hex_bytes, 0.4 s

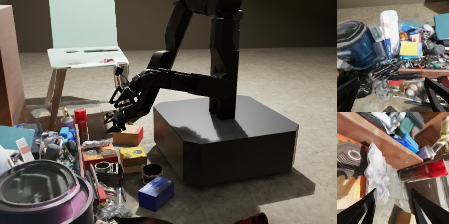R -318 736 1789, -83 53 18, -26 -66 71, 52. L -209 466 1378, -77 53 -35, -32 16 93, 99. Base. Camera 926, 0 34 94, 100 0 0

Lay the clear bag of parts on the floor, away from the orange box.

7B67B68507E88087F97D180A8007FF80280A7FF01F800800800
